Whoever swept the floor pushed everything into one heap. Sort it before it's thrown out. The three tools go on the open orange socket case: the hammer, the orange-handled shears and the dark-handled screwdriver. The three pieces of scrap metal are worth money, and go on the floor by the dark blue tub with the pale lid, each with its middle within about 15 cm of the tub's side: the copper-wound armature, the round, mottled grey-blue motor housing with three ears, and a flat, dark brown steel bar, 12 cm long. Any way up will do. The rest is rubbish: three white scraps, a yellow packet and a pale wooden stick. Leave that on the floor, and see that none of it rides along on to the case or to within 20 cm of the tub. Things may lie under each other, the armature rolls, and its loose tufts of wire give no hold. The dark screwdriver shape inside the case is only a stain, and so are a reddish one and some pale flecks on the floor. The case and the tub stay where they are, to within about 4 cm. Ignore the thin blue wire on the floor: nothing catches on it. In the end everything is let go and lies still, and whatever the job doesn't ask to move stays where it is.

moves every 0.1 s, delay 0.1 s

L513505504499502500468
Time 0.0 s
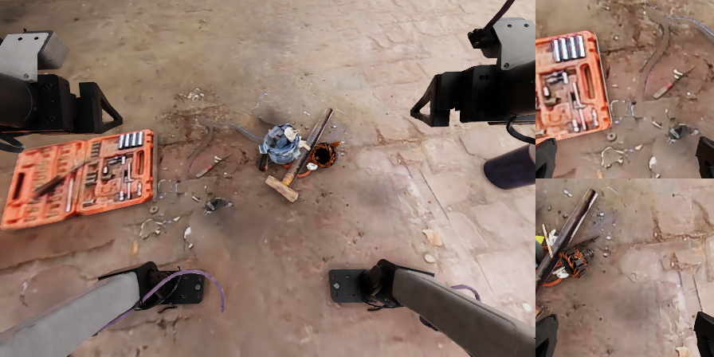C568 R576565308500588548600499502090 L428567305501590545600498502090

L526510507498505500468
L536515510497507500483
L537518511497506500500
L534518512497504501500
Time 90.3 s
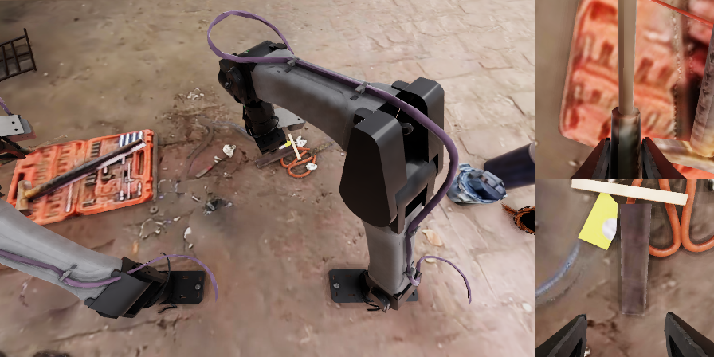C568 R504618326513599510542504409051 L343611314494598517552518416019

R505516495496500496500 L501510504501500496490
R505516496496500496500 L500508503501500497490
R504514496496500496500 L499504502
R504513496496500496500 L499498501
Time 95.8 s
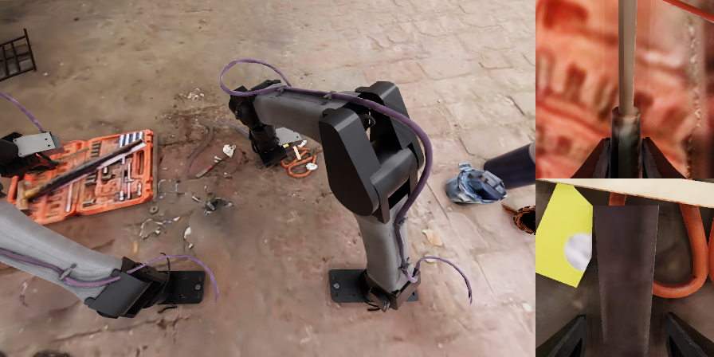C568 R507637325516598507542499409051 L344629315498598518552516416019

L499497501
L499497501
L500497500
L500498500
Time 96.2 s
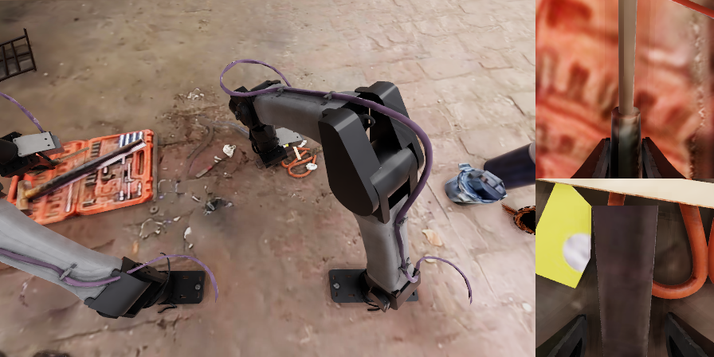C568 R507637325516598506542499409051 L344629315498598519552517416019

L500497499
R500500500500500500460 L501498499500500500526
R500500500500500500460 L501497499500500500526
R500500498499500499469 L501498499500500500522
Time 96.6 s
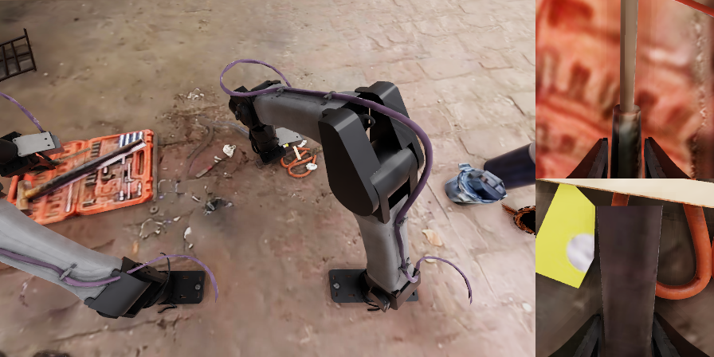C568 R506637325516598507542500409029 L344629315497598519552517417033

R500500498499500499474 L501498499
R500500498499500499474 L502499499
R501500499499501500474 L502500498
L502500498
L502500498
L502500498
L502500498
L502500498
L502500498
L502500498
R500487498 L503486496
R500475498 L503472493
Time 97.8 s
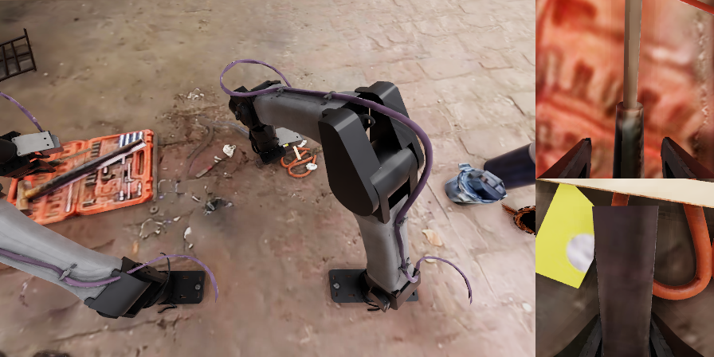C568 R507637325516598507542499409027 L344628316497598519552518417044

R503464499500500500490 L507460492
R504455502 L509453492
R515459503502498501490 L521459494
R526460505503496502490 L532469495
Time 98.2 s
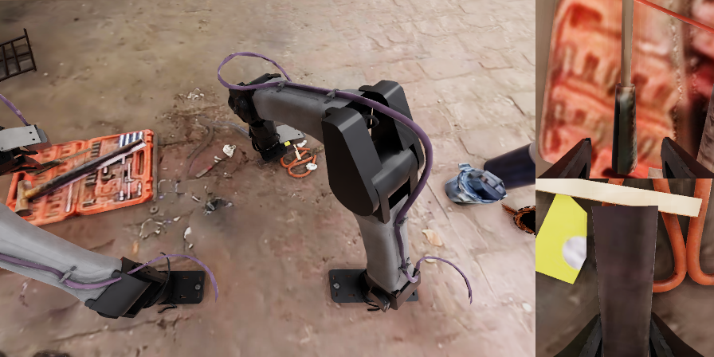C568 R508633324519598503542495410027 L345618313496598520552519417044

R533464506504495503490 L541483497498500497500
R538471504504494502490 L547494500497500496500
R536476505504492502490 L547499503497500497500
R533479507505491503490 L544500503
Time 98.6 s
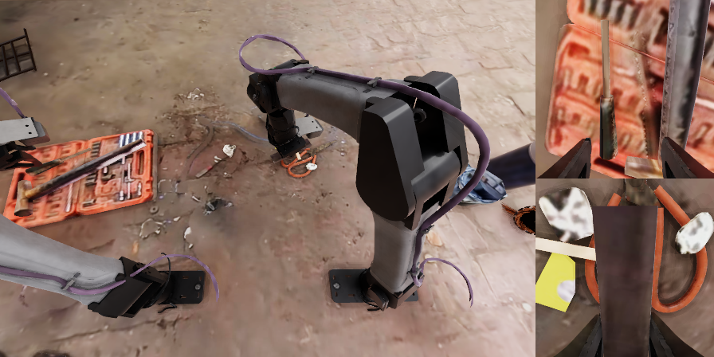C568 R520627324519598502543493410027 L357610311498598519552517416044

R532479510506491503490 L539497504
R532478511506491503490 L537495504500497501500
R532477511507491503490 L536495505500497501500
R532478511507491503490 L536496504500497501500
